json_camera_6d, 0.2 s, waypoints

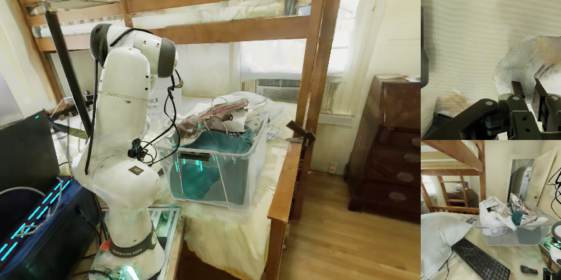R -370 102 1115, 8 68 73, -96 -14 24, 9. Camera 657, -6 -89 -46
{"arm": {"position": [-0.370, 0.102, 1.115], "rotation": [-0.266, 0.719, -0.643, -0.960, -0.139, 0.242], "gripper": 0.009}}

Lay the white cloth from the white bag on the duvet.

{"arm": {"position": [-0.371, 0.111, 1.128], "rotation": [-0.272, 0.716, -0.643, -0.959, -0.146, 0.243], "gripper": 0.000}}
